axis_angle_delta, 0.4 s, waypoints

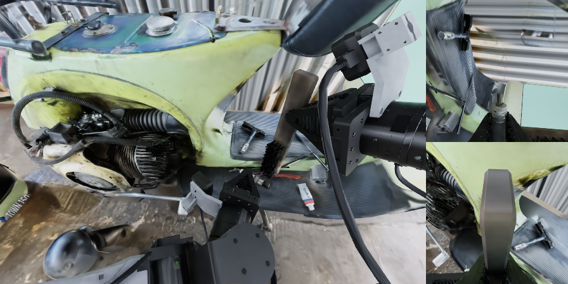R 255 -103 377, 70 53 -47, 60 -80 0, 11. L 238 -52 218, 91 -35 -20, 19 -7 98, 11. Camera 70 16 553, 61 1 -79, 1 -100 0

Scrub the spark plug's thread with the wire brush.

right position: -0.6 -0.4 -1.3; rotation: -0.58 0.81 -0.05 2.5; gripper: 0.0
left position: 0.0 0.0 0.3; rotation: -0.94 -0.04 0.33 1.1; gripper: 0.0
